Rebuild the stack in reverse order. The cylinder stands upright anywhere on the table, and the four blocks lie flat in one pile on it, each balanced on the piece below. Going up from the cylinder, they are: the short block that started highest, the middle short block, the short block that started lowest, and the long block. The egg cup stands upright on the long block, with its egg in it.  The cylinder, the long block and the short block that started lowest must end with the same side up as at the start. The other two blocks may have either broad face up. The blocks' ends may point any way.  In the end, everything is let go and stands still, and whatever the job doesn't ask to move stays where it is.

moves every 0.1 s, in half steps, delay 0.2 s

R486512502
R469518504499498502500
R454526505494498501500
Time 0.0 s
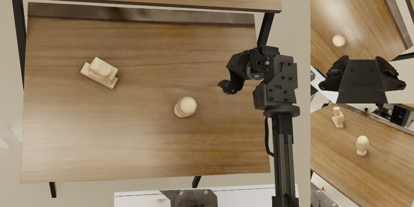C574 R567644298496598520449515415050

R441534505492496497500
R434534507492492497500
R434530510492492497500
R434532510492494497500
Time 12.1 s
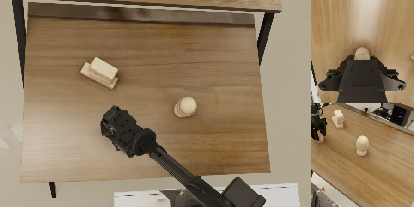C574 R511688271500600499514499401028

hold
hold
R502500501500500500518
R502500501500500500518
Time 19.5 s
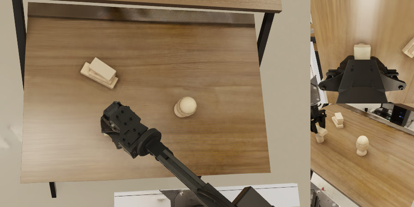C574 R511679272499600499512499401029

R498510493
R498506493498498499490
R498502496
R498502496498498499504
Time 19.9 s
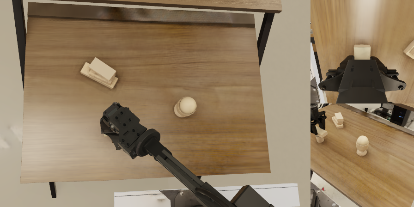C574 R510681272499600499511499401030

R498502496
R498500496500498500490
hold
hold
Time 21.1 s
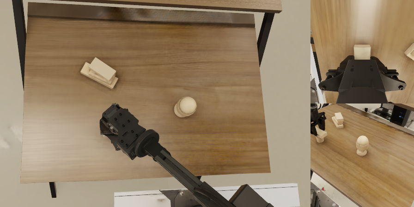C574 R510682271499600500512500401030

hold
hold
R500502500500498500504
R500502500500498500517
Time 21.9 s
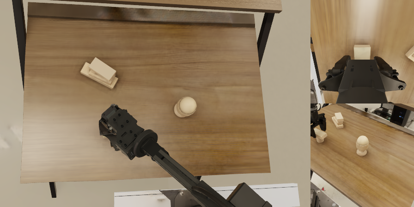C574 R510683271499600500513500401045

R500470530502508501500
R498476542500520500500
R495480549500528500500
R493486562502538501500
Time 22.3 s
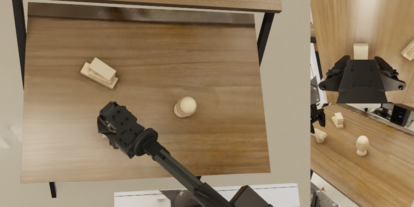C574 R509678273499600499512499401045

R493492565500540500500
R493498568500540500500
R492500570500540500500
R493502568500542500500
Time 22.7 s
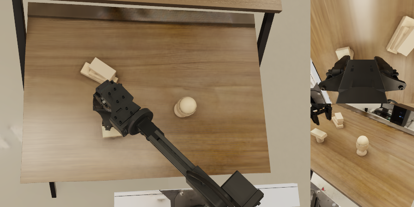C574 R506676283499600500489499401045

R493502568500542500500
R494504566498538499500
R497504560500534500500
R500504546500528500500
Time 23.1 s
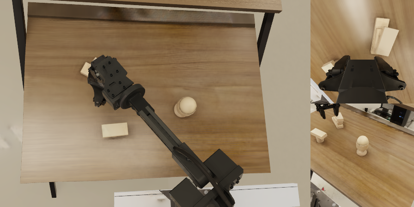C574 R504676294499600500466499406045

R502504537500518500500
R500502533500510500500
R502502530500510500500
R503502525500508500500
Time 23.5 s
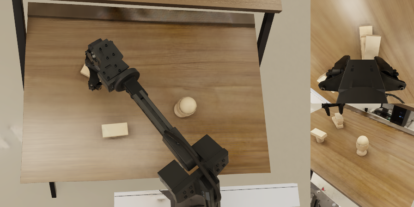C574 R502678303499600500451499413045

R505500524500508500500
R507498518502506501500
R505500516
R502502517
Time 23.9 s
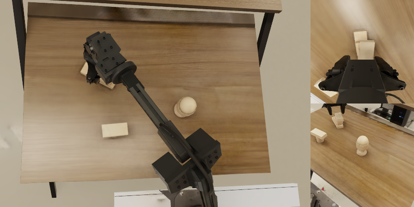C574 R501679307499600499449499414045

R504506518503502502500
R505502514
R508498509
R507496508
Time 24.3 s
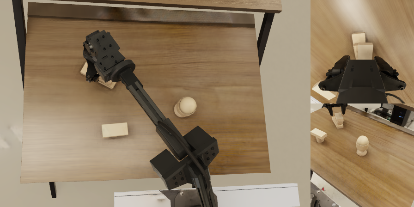C574 R501680308499600499449499414045

R507496508
R507496508
R507494508
R505496506
R504498505
hold
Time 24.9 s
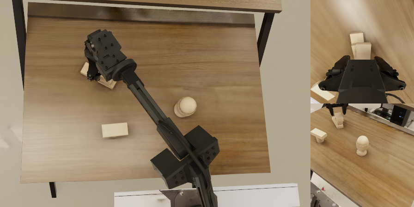C574 R502680308499600500448499415045

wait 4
R501510498498502499500
R504522495497504498500
R502528497
R502526497
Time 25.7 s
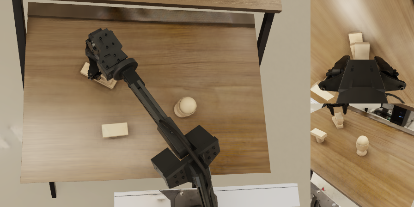C574 R502680309499600500448500415045

R504520495498502499493
R502516494498502499493
R502512494498500499479
R502508497498500499483
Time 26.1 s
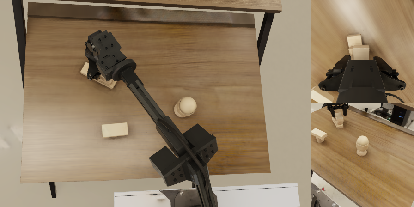C574 R501683310498600501447500415041

R504508495497500498490
R502508494497500498493
R504490491497500498493
R507472490498502499493
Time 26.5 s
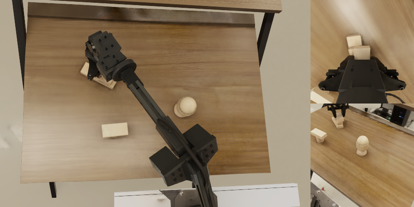C574 R501684310498600501447500415029

R500468477500494500490
R496468466502488501490
R499472452502476501504
R508476443500466500500
R507478435500462500490
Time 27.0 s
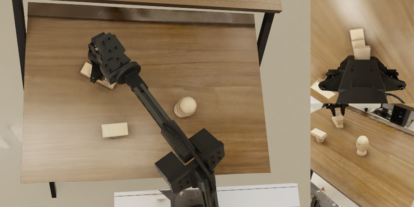C574 R504679306499600500449500414029

R505480431500460500490
R508484430500460500504
R508486430500460500500
R508488430500460500490
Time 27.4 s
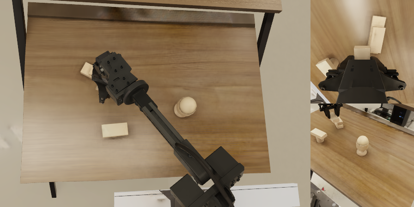C574 R506676294499600499472499404029

R508488430502460501490
R507490435502464501504
R507492442500470500500
R505494454500474500490
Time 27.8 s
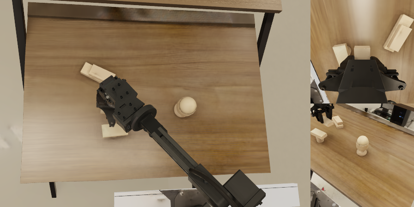C574 R508675282499600499498499400029

R504500462500484500490
R502506468500494500504
R502508474
R499506482
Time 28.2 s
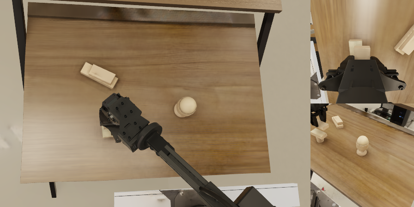C574 R510674274499600499511499401029

R499508489500498500490
R499512492
R499514492500498497504
R499516492
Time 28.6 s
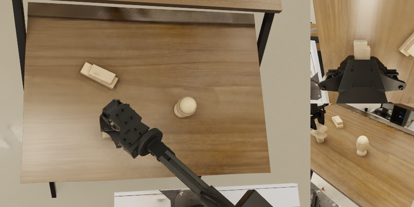C574 R510676272499600499512499401029

R500514493
R500510493
R499504494
R499502494
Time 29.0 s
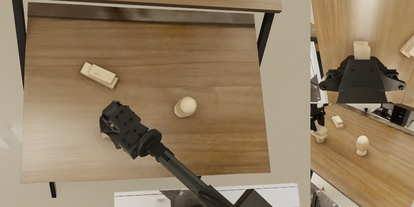C574 R510677272499600500512500401029

R499504494498498499490
R499502494
R501502496498500499504
R501502496
R501502498498500499490
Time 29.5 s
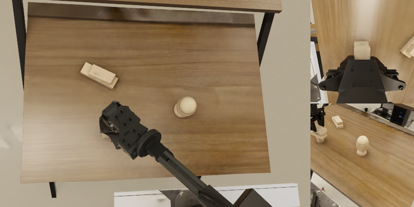C574 R510678272499600499513499401029

hold
R500500500500500500504
hold
R500500500500500500490
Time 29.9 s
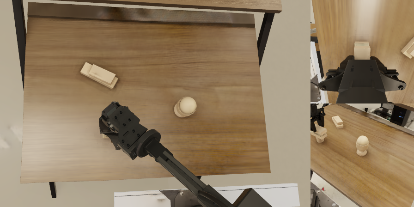C574 R510678272499600499513499401029

R496504499
R494508498500500500504
R494512498
R496514499502500501490
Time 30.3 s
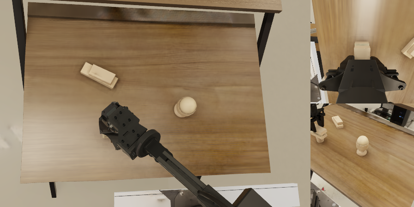C574 R510678271499600499513499401029

R497508500
R499502502500500500504
hold
R500502500500500500490
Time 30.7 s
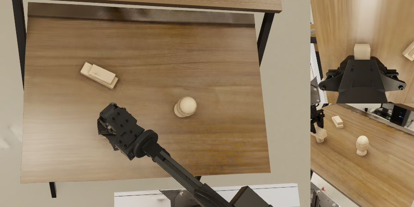C574 R509680271499600499513499401029

R500502500500500500517
R500502500500500500518
R498482503502500501513
R495458504
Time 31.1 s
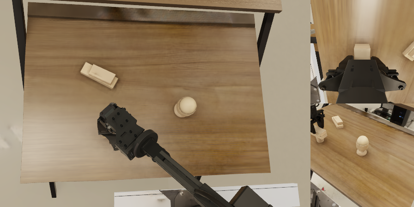C574 R509680271499600499513499401038

R495460516
R497470530502502501500
R497480540502512501500
R492484547502520501500
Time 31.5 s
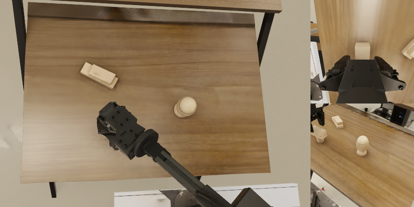C574 R509676271500600498513498401045

R492492560502528501500
R490500565502530501500
R492506570500532500500
R492510572500534500500
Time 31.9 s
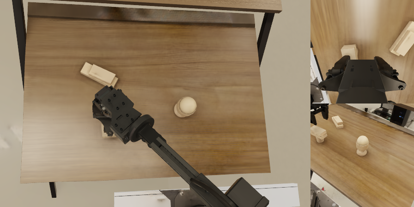C574 R506674280499600499500499400045

R492510572500534500500
R492512572500534500500
R496508548500520500500
R500510540500516500500
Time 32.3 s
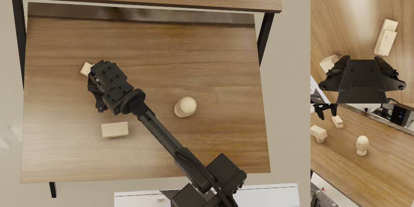C574 R503676293499600499478499402045

R497508540502520501500
R497508543502520501500
R502504530500512500500
R502504524502506501500
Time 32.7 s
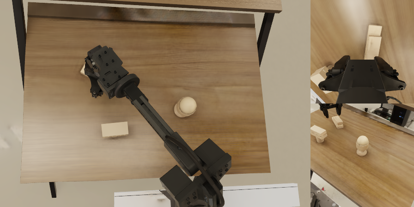C574 R502679300499600499466499406045

R501506521
R501508521500504500500
R503506520
R504502518
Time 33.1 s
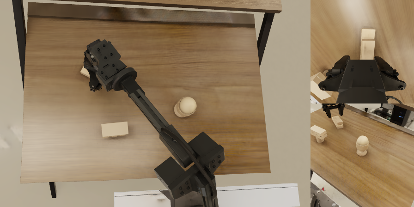C574 R501681304500600499463499407045

R503504515502504501500
R502504514503504502500
R502506514505504504500
R503500512
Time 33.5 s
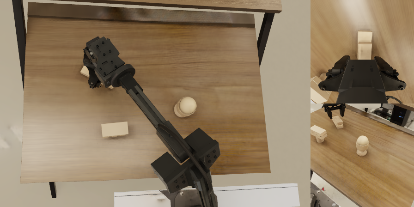C574 R501683305500600499462499407045

R504496508
R504496508
R504496508
R504496508
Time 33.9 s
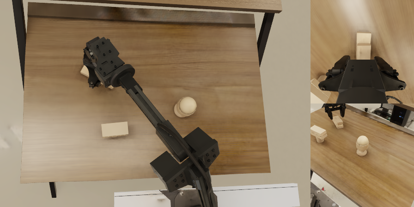C574 R501684306499600500462499408045

R505496506
R504496505
R502496504
hold
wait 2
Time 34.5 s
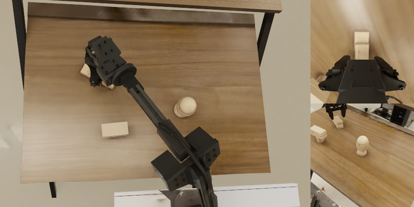C574 R502684307499600500461500408045

R501510498498500499500
R504522495
R504526495
R504524495
R504522495497500498493
R504518495497500498493
R504512495497500498477
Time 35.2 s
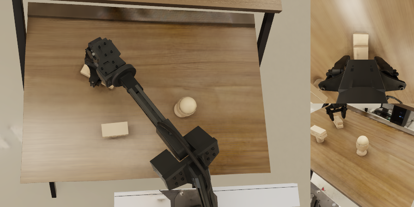C574 R501686307498600501461500408044

R504508495497500498481
R504506495497500498489
R502506497498500499494
R502484497500500500494
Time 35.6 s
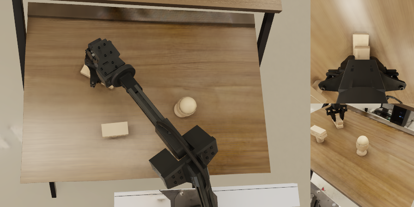C574 R501687307499600501461500408027

R500460497500500500494
R498456486500494500504
R498460473498488499500
R500460464500480500500
R504464458502476501500
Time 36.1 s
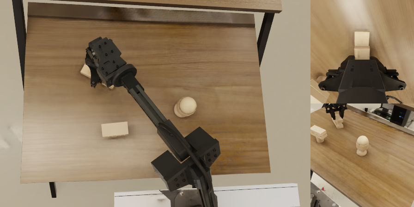C574 R502683306499600500461500408027

R506468449502472501490
R505468441502468501490
R507472432500466500504
R508474428500466500500
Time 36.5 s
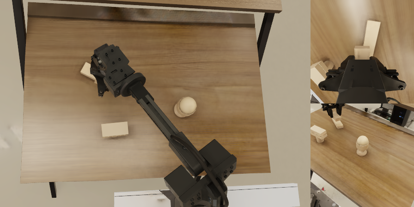C574 R505677299499600499474499403027

R509476429502466501500
R509478426502466501500
R504486452502478501490
R502490458500480500490
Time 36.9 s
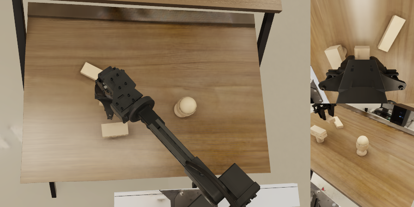C574 R508673286499600499495499400027

R504492455500478500504
R507492452500478500500
R500492470502486501500
R499500474502494501490
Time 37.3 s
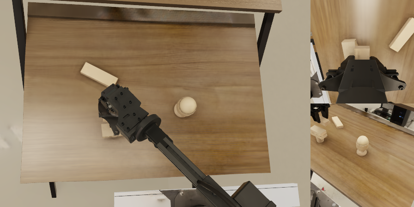C574 R509672279500600498506498400027

R501504476
R502506474500496500504
R499502482
R498506486
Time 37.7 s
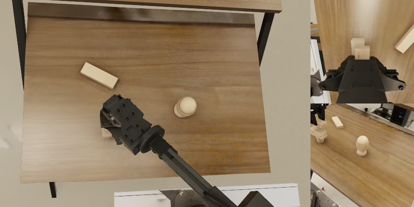C574 R510672273499600499511499401027

R497512490500496497500
R499514492498496496490
R498516493497498498504
R498514493
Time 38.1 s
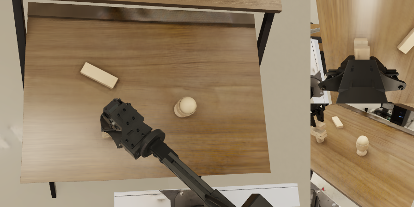C574 R510672272499600499512499401027

R499510494
R499504494500498500490
R498502493
R498502493498498499504
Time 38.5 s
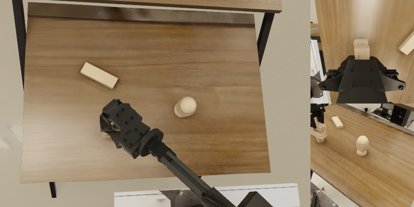C574 R510674272499600499512499401027

R496502495
R498500496
hold
hold
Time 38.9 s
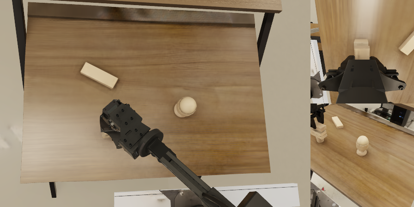C574 R510674272499600499512499401027

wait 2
R498506499
R496510499502500501500
R496514499502500501490
R497514498
R500510500500500500504
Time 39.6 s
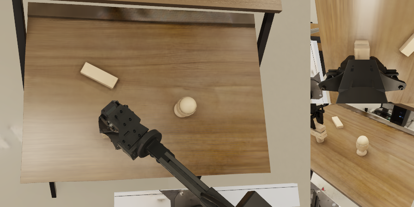C574 R509675271499600499513499401027

R500504500
R500504500500500500490
R501504498
R500504500500500500504
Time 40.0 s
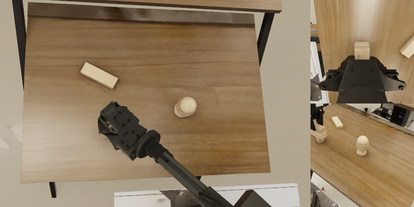C574 R509676271499600499513499401027

hold
R501502498500500500519
R500500500500500500519
R499480502500500500513
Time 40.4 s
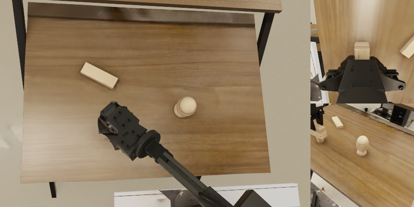C574 R509676271499600500513500401030

R495456504503500502500
R496458515502500501500
R495464529502502501500
R496476542502510501500
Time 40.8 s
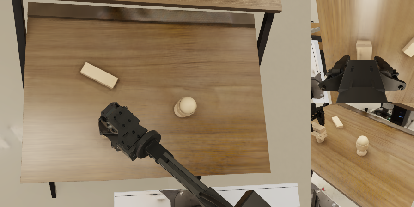C574 R509675271500600498513498401045

R492482547502518501500
R491494561500526500500
R490500568500530500500
R488508571500532500500
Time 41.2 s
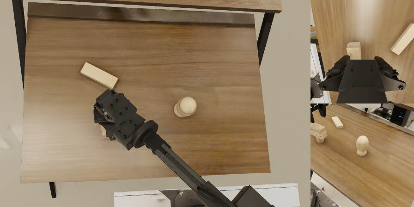C574 R506670277499600499506499400045

R490514573500532500500
R490516573500532500500
R490516573498532499500
R492520567500530500500
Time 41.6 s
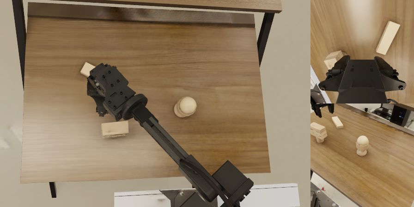C574 R503672290499600500485500401045

R494524561500526500500
R497530550500524500500
R498530542502522501500
R501520528502514501500
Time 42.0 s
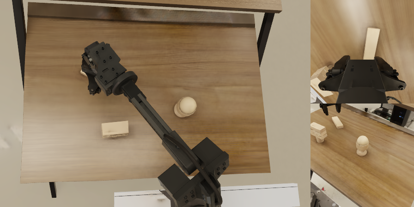C574 R500677302499600500467499406045

R503518520502508501500
R502518517
R503516515
R505514514
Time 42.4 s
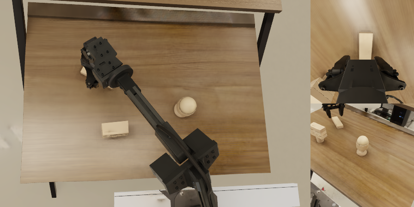C574 R500683305500600499460499409045

R505504514
R504502511502504501500
R506504509
R507506508
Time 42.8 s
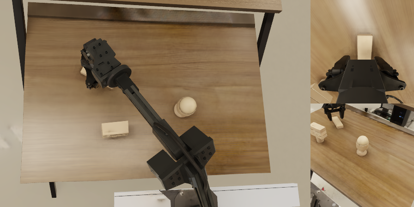C574 R500686306500600499459499409045

R508508506501502498500
R508504506
R506502505
R506498505
